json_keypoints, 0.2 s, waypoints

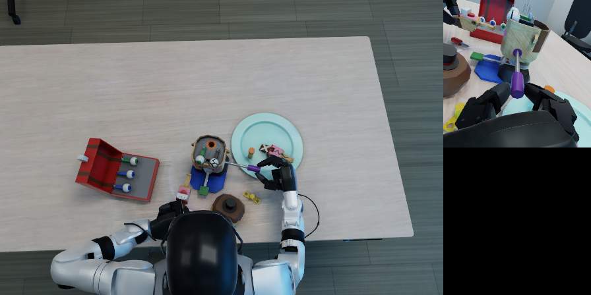R 309 -156 82, 31 91 -27, 93 -22 29, 16, tips -8 71 128, -9 94 128, -47 40 57. L 195 82 87, 78 -19 -60, -24 -97 -1, 23, tips 3 69 122, 2 99 128, 45 46 56. Camera 28 -32 1064, 34 -1 -94, -1 -100 1
{"right": {"points": [272.5, -265.1, 114.3, 292.3, -151.5, 76.4, 326.0, -159.7, 87.1], "thumb": [-8.4, 71.4, 128.4], "index": [-8.9, 94.0, 127.6], "middle": [-47.2, 40.4, 57.1]}, "left": {"points": [102.5, 104.5, 159.8, 190.3, 61.6, 87.1, 200.6, 102.8, 87.6], "thumb": [2.5, 68.5, 122.3], "index": [2.4, 99.5, 128.2], "middle": [45.0, 46.3, 56.4]}}

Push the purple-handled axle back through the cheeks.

{"right": {"points": [273.0, -263.6, 119.9, 299.9, -152.7, 81.6, 318.6, -157.0, 87.5]}, "left": {"points": [97.9, 76.9, 157.3, 187.7, 43.9, 84.2, 192.7, 63.3, 84.3]}}
